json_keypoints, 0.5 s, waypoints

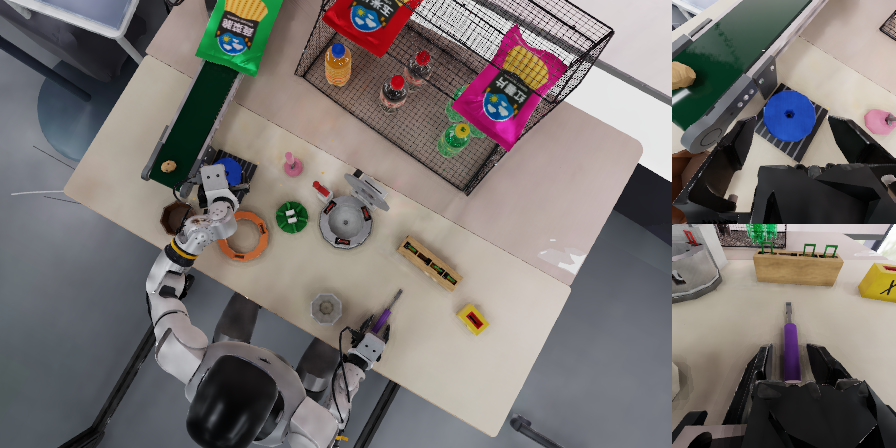R 208 -191 14, 86 -8 -50, -9 -100 1, 37. L 336 289 68, 55 43 -71, 62 -78 1, 81. Camera 263 -42 1268, 8 4 -100, 47 -88 0
{"right": {"points": [104.7, -180.6, 74.1, 210.7, -162.2, 13.6, 205.4, -219.2, 14.1]}, "left": {"points": [270.1, 237.0, 153.3, 368.0, 249.5, 68.3, 305.0, 328.7, 67.7]}}

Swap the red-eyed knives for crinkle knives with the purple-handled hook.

{"right": {"points": [105.2, -182.2, 73.9, 209.5, -183.1, 13.7, 207.5, -203.0, 13.9]}, "left": {"points": [270.1, 237.0, 153.3, 368.2, 249.3, 68.4, 304.8, 329.0, 67.7]}}
